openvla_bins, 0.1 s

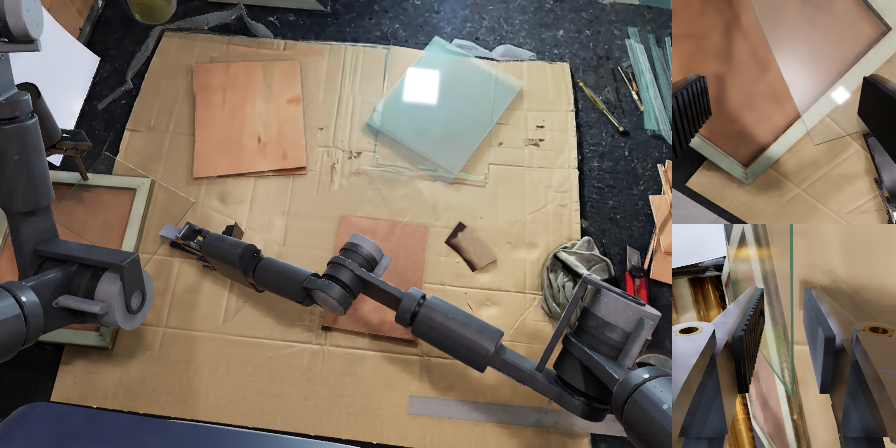R -264 22 1035, -77 -22 59, 37 61 71, 22. L -414 -52 944, -3 49 87, 82 -49 30, 74. Camera 975, 0 -44 -90

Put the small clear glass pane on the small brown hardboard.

125 128 130 128 128 128 81 128 128 128 128 128 128 254
